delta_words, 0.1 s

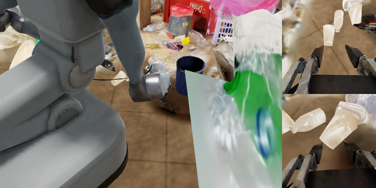R 32 994 1221, -19 64 75, 97 0 24, 51. L -165 863 1178, 34 83 45, 80 0 -59, 52. Camera 1012, 0 66 75, 100 0 0

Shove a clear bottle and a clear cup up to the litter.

R right 1 down 1 near 1 tipaway 0 close 1 L right 0 close 1
